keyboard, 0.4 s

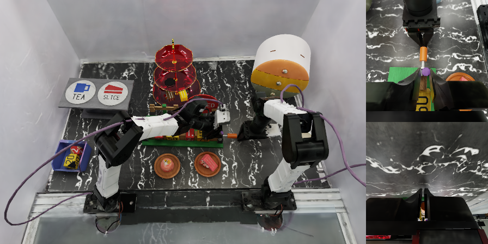R 236 920 454, -9 99 -6, -3 -6 -100, 5. L 138 860 447, 88 48 -2, -2 0 -100, 16. Camera 940, -2 86 51, 100 2 0

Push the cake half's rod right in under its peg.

R> x1 L> a2 r23 s3 i2 l2 x16
